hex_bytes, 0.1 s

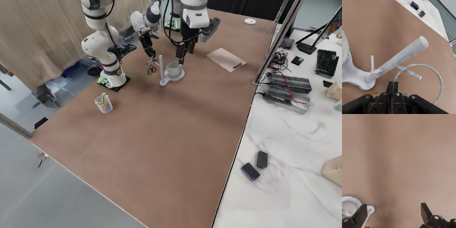R 58 415 609, -6 100 4, -52 0 -85, 88. L -135 675 975, 38 60 -71, -36 -61 -71, 4. Camera 868, -2 81 59, 100 2 0

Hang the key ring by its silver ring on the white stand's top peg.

80080080080080080000C7F37D6824800800800FFF
